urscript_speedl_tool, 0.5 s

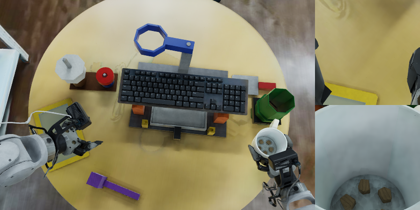R 341 789 145, -25 21 94, 94 -16 29, 103. L -203 767 165, 57 71 41, 59 0 -81, 70. Camera 918, 0 95 31, 100 0 0

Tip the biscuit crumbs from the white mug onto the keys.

speedl(in_tool([0.142, -0.074, 0.082, 0.10, -0.16, -0.62]), a=5) # right
rq_move(122) # right
speedl(in_tool([0.000, 0.000, 0.000, 0.00, 0.00, 0.00]), a=5) # left
rq_move(106) # left
